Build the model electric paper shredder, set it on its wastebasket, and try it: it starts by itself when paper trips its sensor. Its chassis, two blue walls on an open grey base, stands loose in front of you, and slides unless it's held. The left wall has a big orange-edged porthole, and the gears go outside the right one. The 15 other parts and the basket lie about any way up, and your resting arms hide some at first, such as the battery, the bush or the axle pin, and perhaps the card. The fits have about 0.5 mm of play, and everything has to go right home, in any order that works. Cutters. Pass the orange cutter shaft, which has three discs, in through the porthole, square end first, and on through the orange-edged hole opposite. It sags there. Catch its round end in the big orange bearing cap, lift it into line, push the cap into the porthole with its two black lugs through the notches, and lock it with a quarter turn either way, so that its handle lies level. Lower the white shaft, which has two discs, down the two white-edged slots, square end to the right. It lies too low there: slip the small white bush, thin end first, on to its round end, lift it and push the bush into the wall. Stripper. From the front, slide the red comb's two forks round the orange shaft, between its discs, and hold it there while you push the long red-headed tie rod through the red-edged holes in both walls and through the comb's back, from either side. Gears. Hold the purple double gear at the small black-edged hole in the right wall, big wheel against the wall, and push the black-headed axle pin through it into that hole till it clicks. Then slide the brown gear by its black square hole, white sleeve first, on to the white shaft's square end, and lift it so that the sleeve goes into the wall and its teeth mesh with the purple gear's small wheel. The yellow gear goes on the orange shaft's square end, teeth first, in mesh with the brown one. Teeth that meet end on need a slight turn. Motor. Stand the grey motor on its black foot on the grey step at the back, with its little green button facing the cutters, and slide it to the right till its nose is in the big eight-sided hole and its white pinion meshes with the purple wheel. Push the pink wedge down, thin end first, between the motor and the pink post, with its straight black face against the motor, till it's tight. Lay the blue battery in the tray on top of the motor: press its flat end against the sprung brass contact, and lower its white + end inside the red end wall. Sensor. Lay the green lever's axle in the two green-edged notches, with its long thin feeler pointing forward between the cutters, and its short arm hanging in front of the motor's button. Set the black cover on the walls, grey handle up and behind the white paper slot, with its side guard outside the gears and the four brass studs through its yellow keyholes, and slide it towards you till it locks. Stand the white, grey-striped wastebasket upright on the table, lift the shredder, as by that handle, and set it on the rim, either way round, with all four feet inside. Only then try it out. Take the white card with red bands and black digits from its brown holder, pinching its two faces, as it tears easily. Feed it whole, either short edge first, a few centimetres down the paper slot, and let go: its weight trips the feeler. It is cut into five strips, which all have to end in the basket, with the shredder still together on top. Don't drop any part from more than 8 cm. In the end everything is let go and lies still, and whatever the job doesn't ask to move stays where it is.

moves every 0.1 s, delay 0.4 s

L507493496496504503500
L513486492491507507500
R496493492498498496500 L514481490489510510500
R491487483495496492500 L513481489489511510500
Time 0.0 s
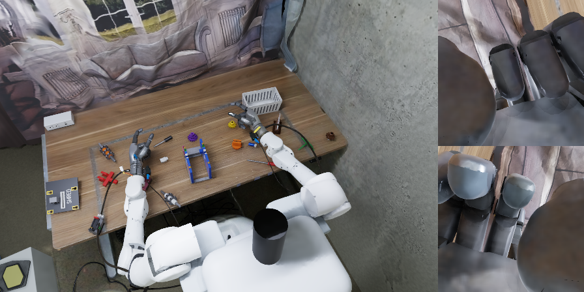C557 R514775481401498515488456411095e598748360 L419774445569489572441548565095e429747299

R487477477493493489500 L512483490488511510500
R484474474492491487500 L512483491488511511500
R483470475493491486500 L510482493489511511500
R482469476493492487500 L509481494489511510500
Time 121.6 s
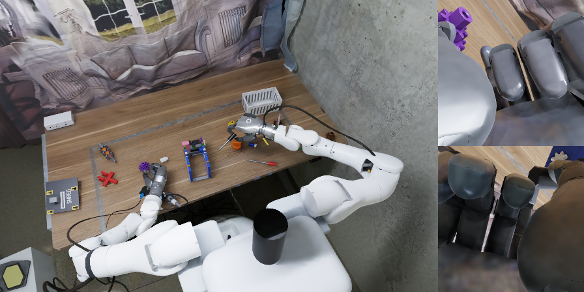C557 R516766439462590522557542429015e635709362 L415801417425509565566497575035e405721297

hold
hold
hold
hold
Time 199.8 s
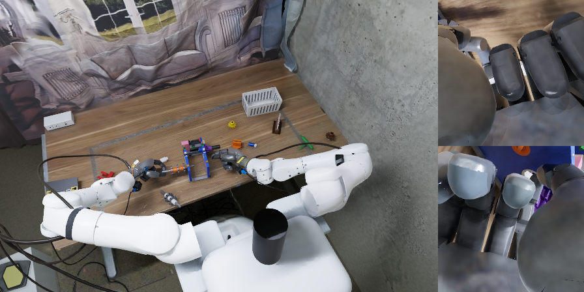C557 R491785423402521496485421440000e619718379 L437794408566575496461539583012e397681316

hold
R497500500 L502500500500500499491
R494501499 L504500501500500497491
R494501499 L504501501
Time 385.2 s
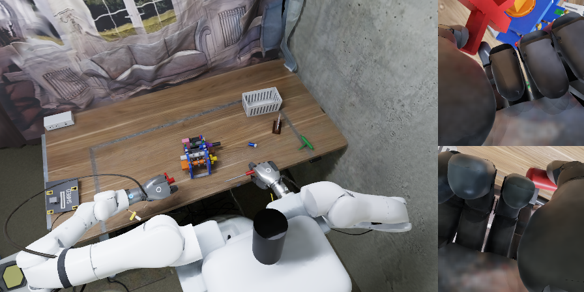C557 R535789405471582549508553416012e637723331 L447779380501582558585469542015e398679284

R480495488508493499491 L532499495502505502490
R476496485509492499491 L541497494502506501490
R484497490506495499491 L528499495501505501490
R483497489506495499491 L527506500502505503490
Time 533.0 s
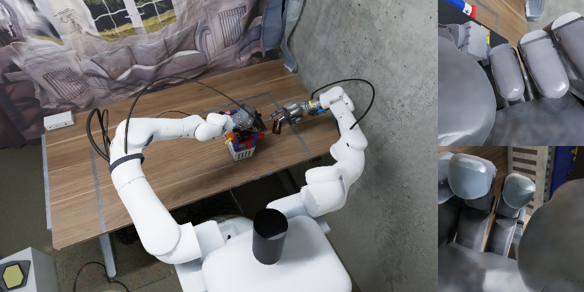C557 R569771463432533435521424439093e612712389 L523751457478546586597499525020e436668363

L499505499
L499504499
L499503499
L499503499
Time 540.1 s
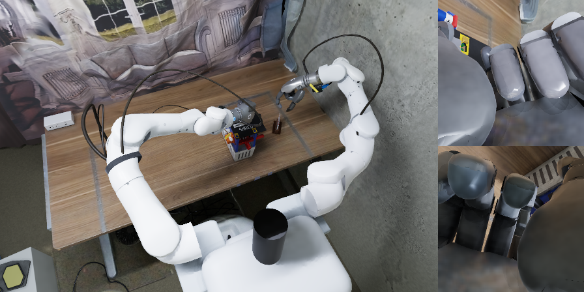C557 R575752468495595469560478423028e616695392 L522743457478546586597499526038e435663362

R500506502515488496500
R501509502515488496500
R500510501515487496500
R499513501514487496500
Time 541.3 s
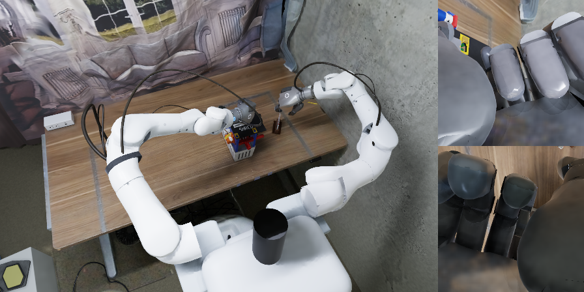C557 R578765473516592536590501457028e628695379 L522743457478546586597499526038e435663362

R502520498506494497500e502513492
R500514500505496499500
R500509501505497499500
R501509500504497498500
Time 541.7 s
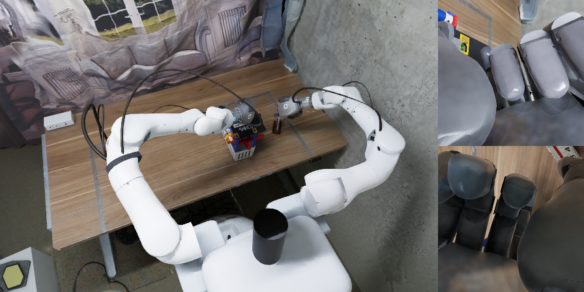C557 R580774473515583553596501471028e631695374 L522743457478546586597499526038e435663362

R501509500504497498500e500511495
R501508501503497499500e500514495
R499508500503497500500
R501505501503498500500
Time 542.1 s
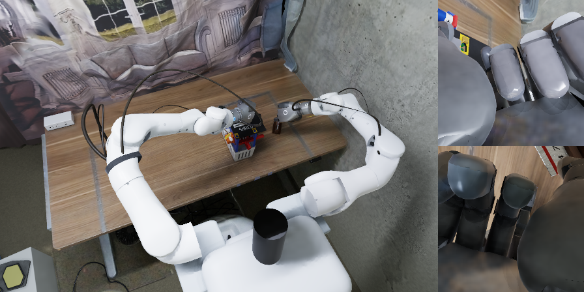C557 R580779474514579559597501476028e632698372 L522743457478546586597499526038e435663362

R500503500
Re499506499
Re499506499
hold
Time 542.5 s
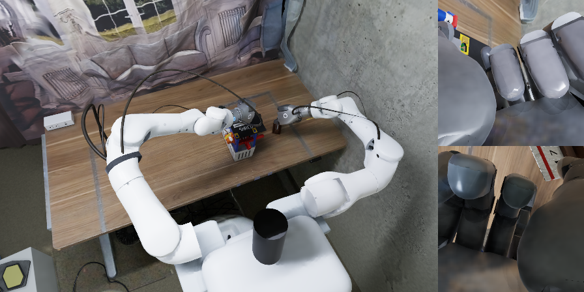C557 R580781474512576563598500480028e632701371 L522743457478546586597499526038e435663362

hold
hold
hold
hold
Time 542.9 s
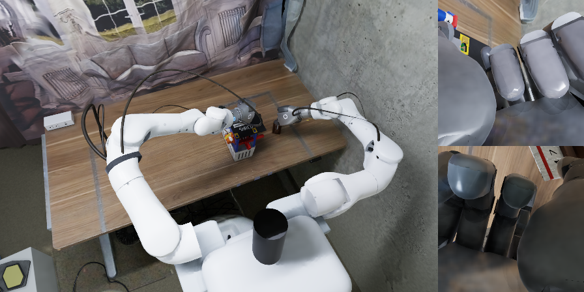C557 R580782474512576564598501481028e632702370 L522743457478546586597499526038e435663362

hold
hold
hold
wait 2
R494507507499501499500
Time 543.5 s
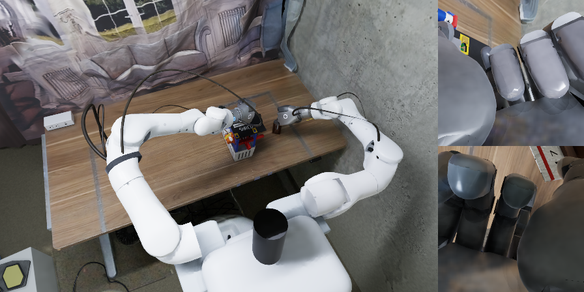C557 R580782474512576564598501480028e631704371 L522743457478546586597499526038e435663362

R489513513
R488509511
R494506511
R499508512e489515506
R498511510500501500500e489515506
R497507508
R499501507
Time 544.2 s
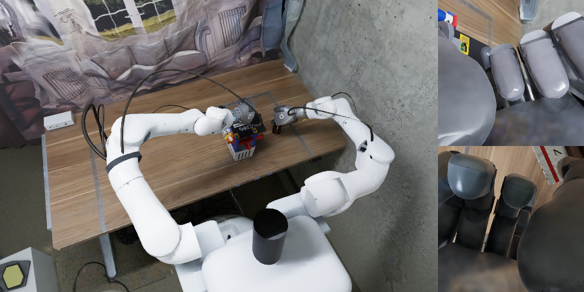C557 R577786478513576563598499480028e628708374 L522743457478546586597499526038e435663362

R500502505
R500504505
R501505506
R500505506
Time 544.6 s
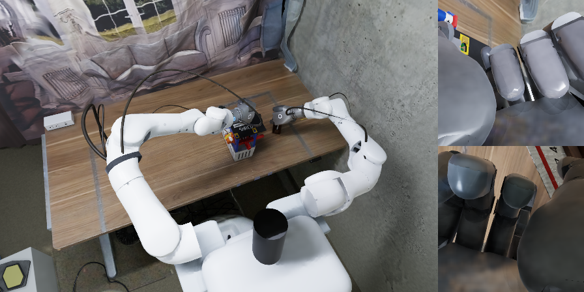C557 R577790481514577563598499479028e625712376 L522743457478546586597499526038e435663362

R500504506
R499502504
R500500502
hold
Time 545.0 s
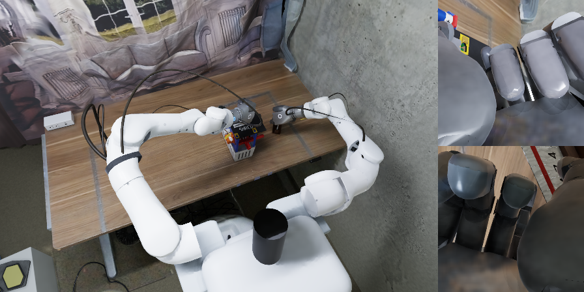C557 R577791483514577563598499479028e623713377 L522743457478546586597499526038e435663362

hold
R500499501500500500472
R500499501500500500472
R500499501500500500495
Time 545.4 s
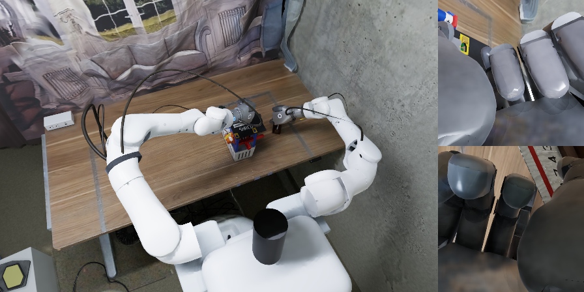C557 R577792483514577563598499479028e622714378 L522743457478546586597499526038e435663362

hold
hold
hold
hold
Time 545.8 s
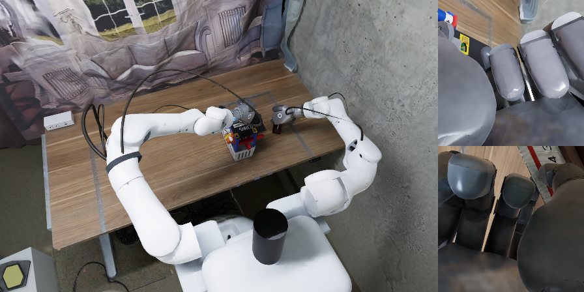C557 R577792483514577563598499479001e622714378 L522743457478546586597499526038e435663362

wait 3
L499500487502497497540
L498501474505494494540
L498507462506492490536
L498510458507490488519
L498512459507489487509
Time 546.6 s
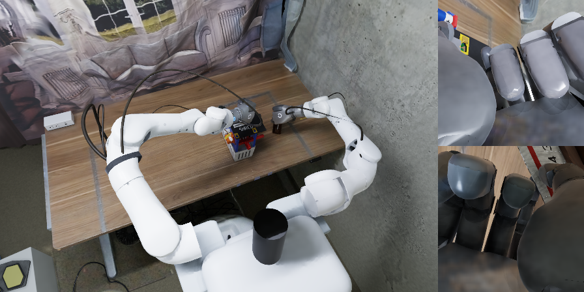C557 R577792484514577563598499479001e622713378 L522741457477544587596497527057e433664361

L499513460506489487500
L498514461506489487500
L499514463505490488500
L501516472502493492500
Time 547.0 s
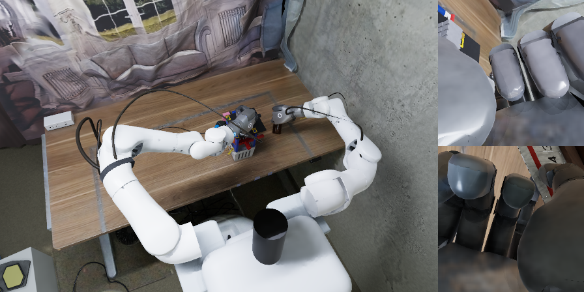C557 R577792484514577563598499479001e622713378 L521740445471535589590478538092e428673359

L502513477500496495500e501529497
L501508481501497496500e500525495
L500506483501496495500
L499506486501497496500
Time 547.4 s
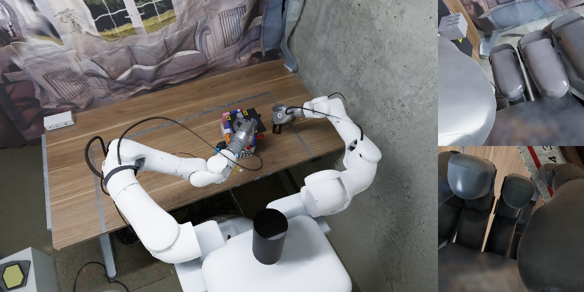C557 R577792484514577563598499479001e622713378 L520742433463530588580461546092e427686359

L501505487500498497500
L501505489500498498500
L501504490501498498500e498519493
L501504490501498497500e497521491
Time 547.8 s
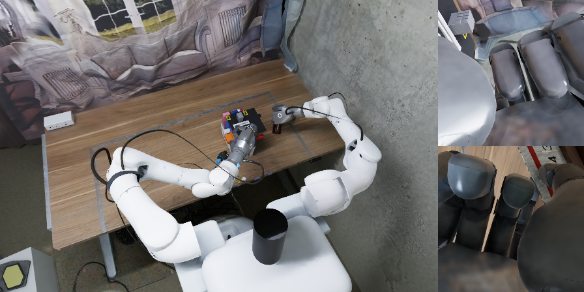C557 R577792484514577563598499479001e622713378 L520742427461529587575455548092e427694357

L499505490500498497500
L500504493
L500503496
L500502498
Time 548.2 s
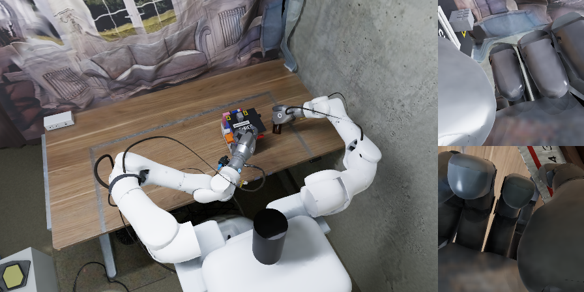C557 R577792484514577563598499479001e622713378 L520743424460528587573452549092e427699356

L500502499
L500502499
hold
hold
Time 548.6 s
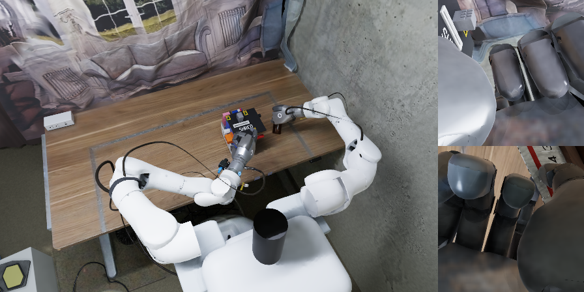C557 R577792484514577563598499479001e623713378 L520744422459529587572451550092e427702355

R500489500
R500477500
R498460500501502499500
R495451500500503497500
R486451494498507494500
R478454490497512491500
R472453485497513491500
R473450485498514491500
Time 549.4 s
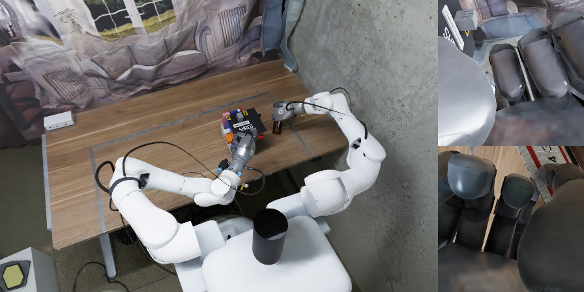C557 R577780482517578561597497476001e624710378 L519744422459529587572451550092e427702355

R475445484498517491500e492489515
R475442481498519491500e493481516
R477442478498521491500e494477517
R478445475498521492500e490478519
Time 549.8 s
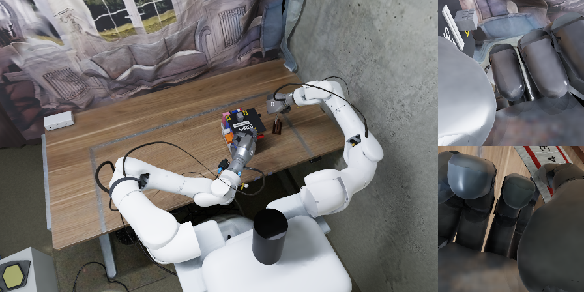C557 R568766477536578551590485460001e622709381 L519744422459529587572451550092e427702355

R477448476498520493500
R478452480499518495500
R480456482500518496500
R484456481500520496500
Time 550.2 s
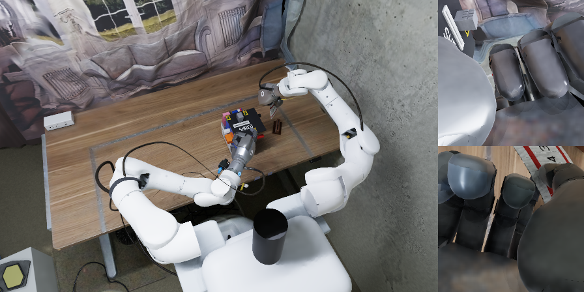C557 R560746469555575536575475438001e619702387 L519744422459529587572451550092e427702355

R481455476499523496500e487396509
R481449472499527497500e475379503
R478453470500529497500e467385501
R478457469501530496500e460390498
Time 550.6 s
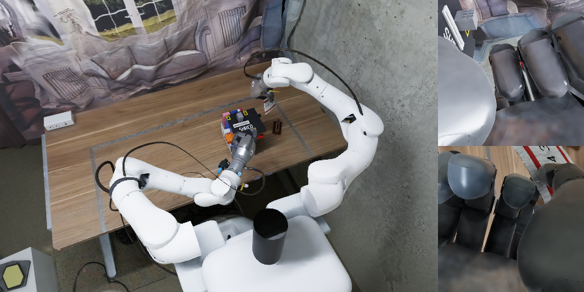C557 R551731463563574524561472426001e616685393 L519744422459529587572451550092e427702355

R485463473503529495500e459403494
R489482482508523496500e465427493
R489503493513513498500e474457495
R486521494512504500500
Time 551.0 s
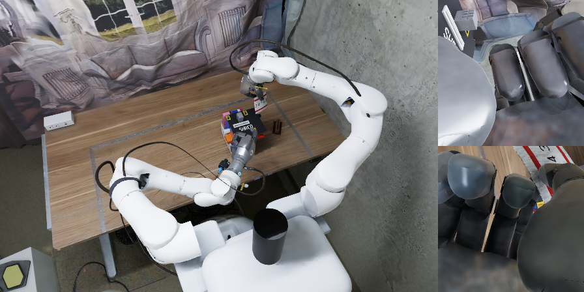C557 R538723455565575510549469419001e609664396 L519744422459529587572451550092e427702355

R484530494511500502500
R484530495510499504500
R488529495508499503500e482494504
R491524496506499503500e481491502
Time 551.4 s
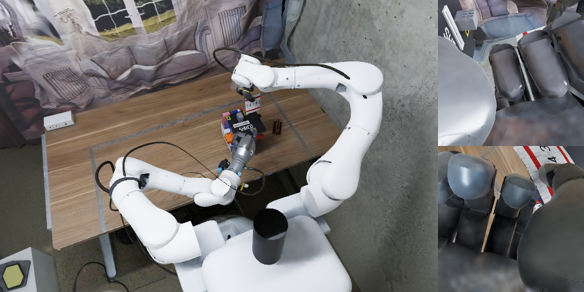C557 R531721451567574507531481407001e597645397 L519744422459529587572451550092e427702355

R496517500506500502500
R497514500505500502500
R496513499503500502500
R498509498e492497500
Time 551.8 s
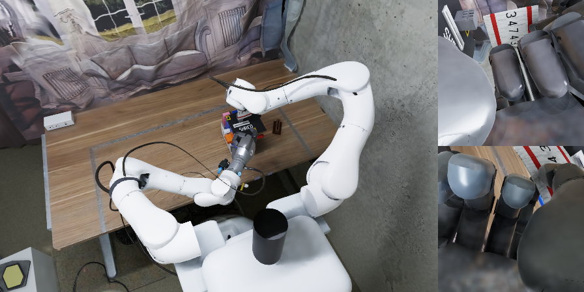C557 R525732450562576519534496406001e591646399 L519744422459529587572451550092e427702355

R500507499e493495499
R501505501
R501507501
R500509500
